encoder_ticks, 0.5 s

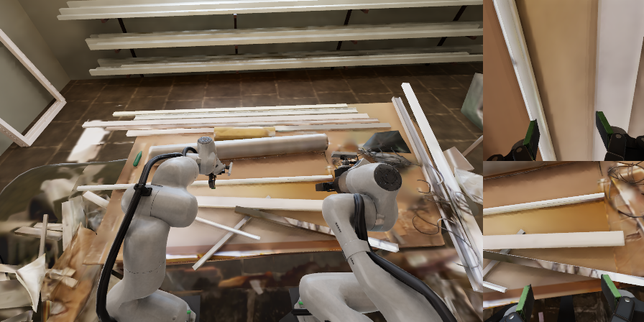R joints -3 -64 -9 -160 -4 125 -5, 346 -368 409, 49 0 -87, -2 -100 -2, 88. L joints -20 32 5 -102 -5 133 84, 634 136 95, -1 0 -100, -100 7 1, 75. Camera -111 -1 1145, 65 -3 -76, -7 -100 -2
2010,1325,1951,233,2003,3471,1994,88,1824,2415,2107,889,1993,3565,3000,75

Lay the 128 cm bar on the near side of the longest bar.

2010,1325,1951,233,2003,3471,1994,88,1748,2330,2063,727,2001,3647,2922,87
